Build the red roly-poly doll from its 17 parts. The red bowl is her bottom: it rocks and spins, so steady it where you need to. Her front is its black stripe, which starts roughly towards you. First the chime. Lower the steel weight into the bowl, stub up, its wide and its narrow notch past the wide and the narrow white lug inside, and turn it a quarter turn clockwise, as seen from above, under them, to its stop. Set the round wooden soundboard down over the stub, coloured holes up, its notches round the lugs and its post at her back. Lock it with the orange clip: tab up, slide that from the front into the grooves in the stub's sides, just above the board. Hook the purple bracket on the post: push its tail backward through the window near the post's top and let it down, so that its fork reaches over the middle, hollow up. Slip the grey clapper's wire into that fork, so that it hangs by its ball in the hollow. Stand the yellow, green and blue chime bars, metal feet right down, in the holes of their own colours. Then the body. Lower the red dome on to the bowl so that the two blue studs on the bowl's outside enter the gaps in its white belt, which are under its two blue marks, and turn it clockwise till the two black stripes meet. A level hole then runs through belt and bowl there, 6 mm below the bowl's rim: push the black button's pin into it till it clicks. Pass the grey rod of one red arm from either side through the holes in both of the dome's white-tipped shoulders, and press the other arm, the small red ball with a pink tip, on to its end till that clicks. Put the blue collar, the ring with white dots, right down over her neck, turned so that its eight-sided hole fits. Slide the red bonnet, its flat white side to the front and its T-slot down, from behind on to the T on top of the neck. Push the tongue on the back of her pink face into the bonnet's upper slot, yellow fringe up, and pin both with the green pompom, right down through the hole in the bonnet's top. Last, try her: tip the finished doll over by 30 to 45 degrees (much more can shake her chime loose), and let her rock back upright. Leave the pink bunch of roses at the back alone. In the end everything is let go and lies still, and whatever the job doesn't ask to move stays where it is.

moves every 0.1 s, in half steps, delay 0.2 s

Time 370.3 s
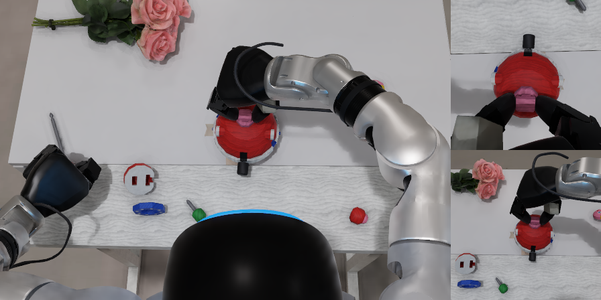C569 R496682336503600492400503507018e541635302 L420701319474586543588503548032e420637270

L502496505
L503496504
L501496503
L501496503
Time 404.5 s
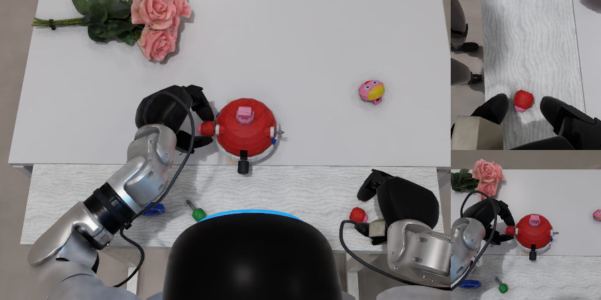C569 R541700301457590508511496599034e580643264 L481690334563577497507498600023e438657278

hold
R504506497499512502500
R506512497499526506500
R508520493495536509500
R509524496495536509500
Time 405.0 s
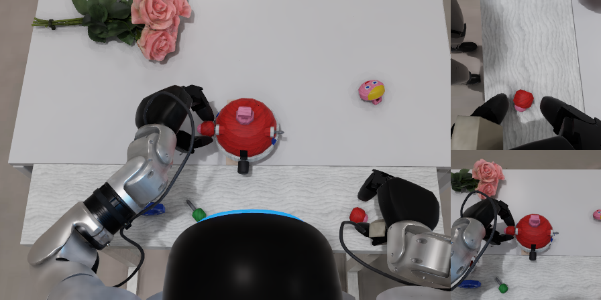C569 R541700300457590510514495599034e579644263 L481690334563577497507498600023e438657278

R507516499497524505500
R504516500498520503500
R500516500498518503500
R497520498497518505500
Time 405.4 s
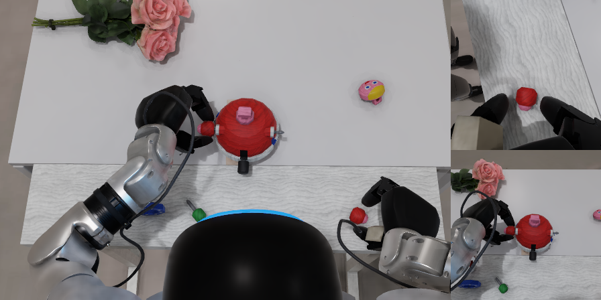C569 R542703300456588516530498595034e578648262 L481690334563577497507498600023e438657278

R500516500496514503500
R497516501496512503500
R496518500496512503500
R496516500496510503500e489524487
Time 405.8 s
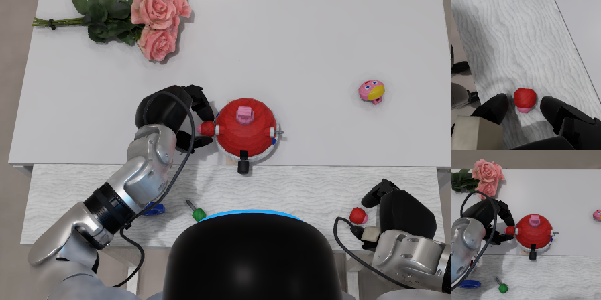C569 R542705300456587520539498592034e577651261 L481690334563577497507498600023e438657278

R498510499496506503500e493518487
hold
R502500505
hold
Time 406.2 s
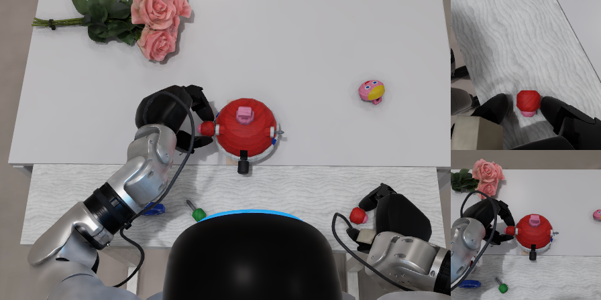C569 R541707300455587521543501590034e576654260 L481690334563577497507498600023e438657278

hold
hold
hold
hold
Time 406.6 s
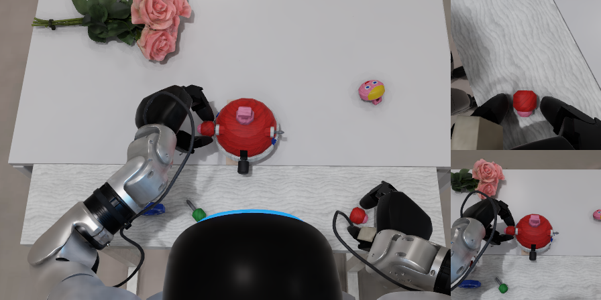C569 R541707300456587521543500590034e576654260 L481690334563577497507498600023e438657278

R498500499500500500463
R498500499500500500463
R500500500500500500475
R501500498500500500481
R501500498500500500481
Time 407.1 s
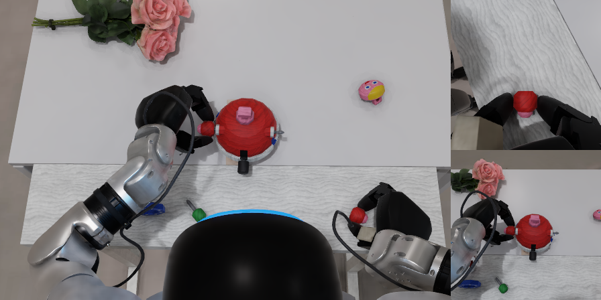C569 R541708300455587521543501590023e576654260 L481690334563577497507498600023e438657278

R501500498500500500481
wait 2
R498484503506494497490
R494468506514486496490
R480452528519480495490
R464446548522478494490
R454452561519480495490
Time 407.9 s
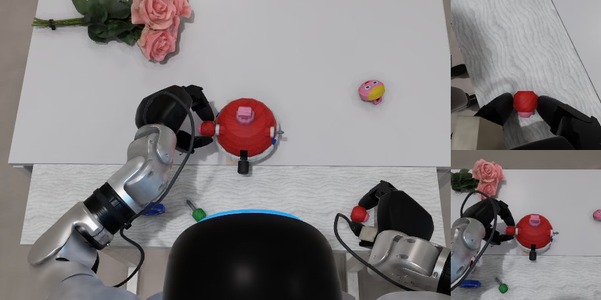C569 R541705301456587523539496592023e576653261 L481690334563577497507498600023e438657278

R455462560516484495490
R464472553511490497490e474526531
R465476554509490496490e470524534
R466470566513490493490
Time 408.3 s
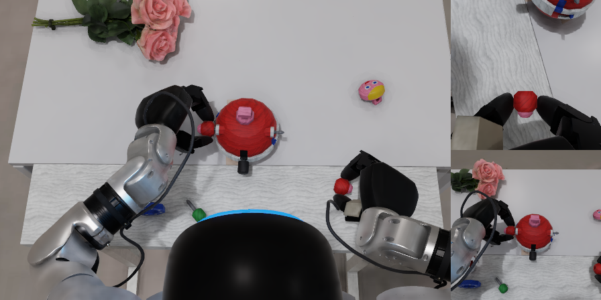C569 R533697311455585527528484595023e574654268 L481690334563577497507498600023e438657278

R468472562513492493490
R470478554512492495490
R471486543509492496490
R474486543511490497490
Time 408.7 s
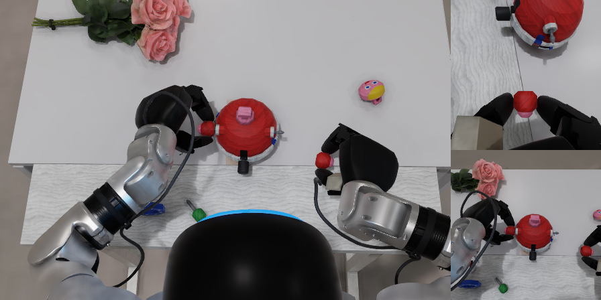C569 R526692320455584530521478595023e568657274 L481690334563577497507498600023e438657278

R476490535509492496490
R481488530508494498490
R486490522507496499490
R489492519510494499490
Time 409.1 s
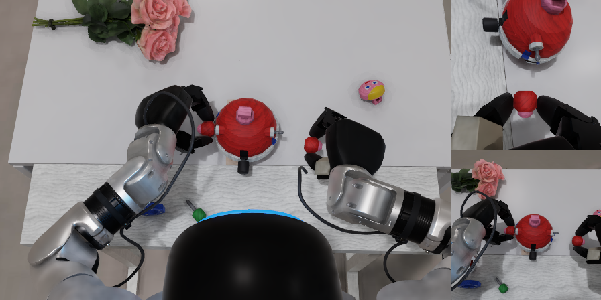C569 R522691326455584531516473595023e565657279 L481690334563577497507498600023e438657278

R486494517512492500490
R482494520513490498490
R481496517513490498490
R481494517513490498490
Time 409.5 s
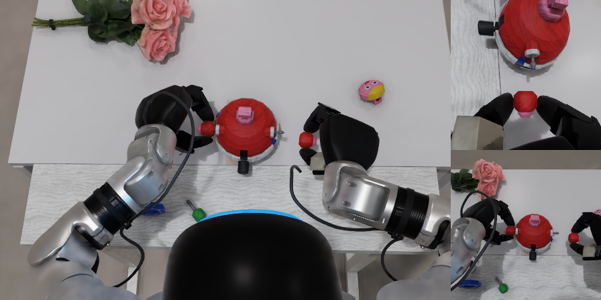C569 R520691328455583533512469594023e564657281 L481690334563577497507498600023e438657278

R484494516512492500490
R488492514509494500490
R493490512506498501490
R494488510
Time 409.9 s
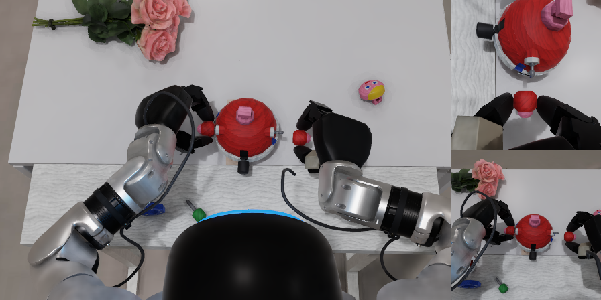C569 R518692330455582534506465593023e563657282 L481690334563577497507498600023e438657278

R495488509
R497488510
R497488510
R498490508
